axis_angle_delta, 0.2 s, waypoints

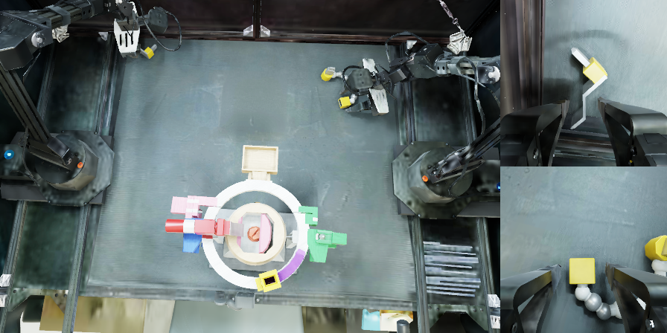R 225 -256 20, -7 60 -80, 96 25 10, 45. L 367 355 22, 1 0 -100, -99 -15 -1, 32. Camera -254 -10 1008, 27 1 -96, 4 -100 0

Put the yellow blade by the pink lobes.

right gripper: 4.6
left position: -0.1 0.0 -0.5; rotation: 0.22 0.97 -0.02 0.7
